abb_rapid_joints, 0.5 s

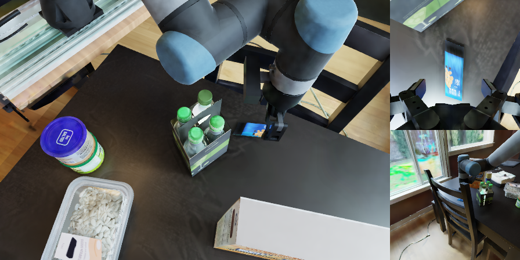R joints -186 -55 93 -127 -90 138, 662 64 64, -1 0 -100, -58 81 0, 85. Camera 712 -258 576, -27 34 -90, 76 65 1
MoveAbsJ [-186.0,-55.4,92.6,-127.0,-90.3,138.5], vmax, fine, tool0;
g_MoveTo 84.7;

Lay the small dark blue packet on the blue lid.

MoveAbsJ [-186.1,-54.5,92.9,-128.1,-89.8,139.1], vmax, fine, tool0;
g_MoveTo 85.0;
